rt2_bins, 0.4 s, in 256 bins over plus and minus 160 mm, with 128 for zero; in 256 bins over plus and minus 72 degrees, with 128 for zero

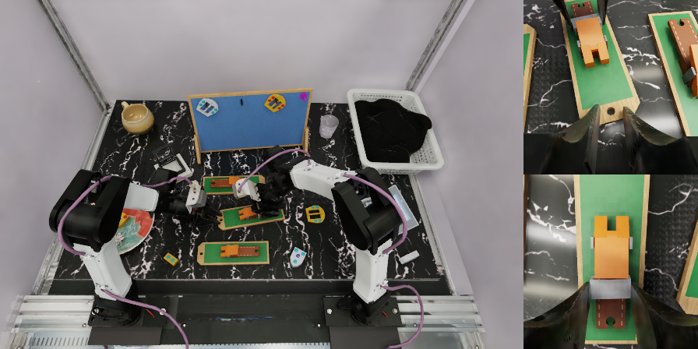R 291 -38 25, -13 58 -80, 97 22 0, 38. L 267 95 25, -7 -96 -28, -100 7 0, 22. Camera -124 -21 889, 54 -2 -84, 0 -100 2

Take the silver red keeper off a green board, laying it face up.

0 130 119 128 128 128 128 176 128 128 128 128 128 128 190
